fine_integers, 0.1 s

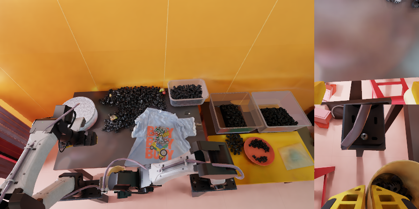R 1 137 71, 9 62 -78, 99 2 12, 5. L 181 288 138, 16 -10 -98, 1 -99 11, 94. Camera -133 -35 885, 56 -4 -83, -6 -100 0
73,13656,7067,-18204,-19272,-7553,504,18134,28779,13814,30263,259,2419,9359

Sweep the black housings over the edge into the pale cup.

1575,14574,10967,-18210,-18816,-7320,0,19398,32313,15304,30884,-263,3337,9373
